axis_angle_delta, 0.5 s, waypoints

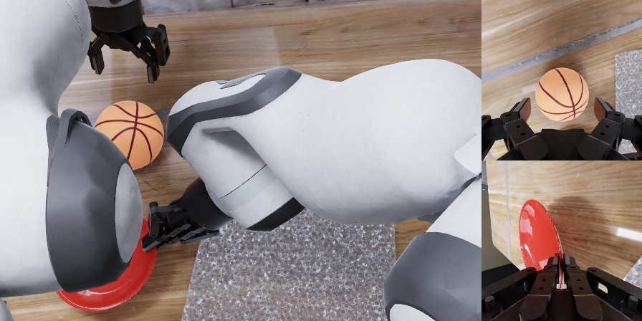R 468 150 77, -5 71 -70, 9 -70 -71, 5. L 717 173 177, -6 3 -100, -33 -94 -1, 79. Camera 43 74 894, 56 -7 -83, -12 -99 0

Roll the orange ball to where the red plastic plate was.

right position: 0.0 1.0 2.3; rotation: 0.86 0.50 -0.05 4.4; gripper: 0.0
left position: 0.0 0.0 0.0; gripper: 7.9
